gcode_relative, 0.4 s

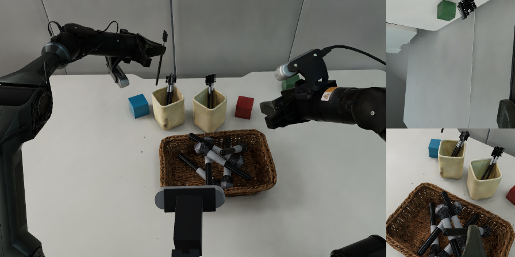R 260 -177 342, 67 45 -59, 56 -83 0, 50. L 532 69 269, 39 -82 -42, 89 46 -7, 4. Camera -240 -1 834, 66 -2 -75, -3 -100 0

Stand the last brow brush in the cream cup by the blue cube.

T1 G91 G1 X0.0 Y0.0 Z0.0 A0.0 B0.0 C0.0 S50.0
T2 G91 G1 X5.1 Y-2.0 Z-44.3 A-1.2 B0.6 C2.0 S0.0
